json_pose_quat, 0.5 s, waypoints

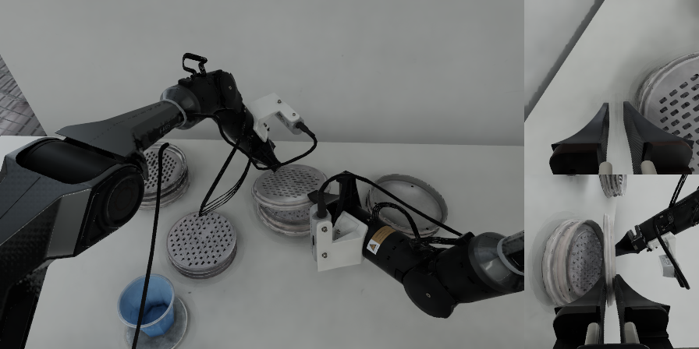R 368 -62 85, 81 51 -29, 24 15 96, 12. L 510 24 53, 28 -42 -86, -85 -53 -2, 16. Camera 23 48 496, 70 -3 -71, -1 -100 3
{"right": {"position": [0.368, -0.062, 0.085], "rotation": [0.288, 0.387, 0.703, 0.522], "gripper": 0.012}, "left": {"position": [0.510, 0.024, 0.053], "rotation": [0.120, 0.843, -0.471, 0.232], "gripper": 0.016}}

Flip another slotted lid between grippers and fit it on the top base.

{"right": {"position": [0.368, -0.062, 0.082], "rotation": [0.292, 0.384, 0.697, 0.530], "gripper": 0.000}, "left": {"position": [0.508, 0.023, 0.045], "rotation": [0.125, 0.844, -0.468, 0.230]}}
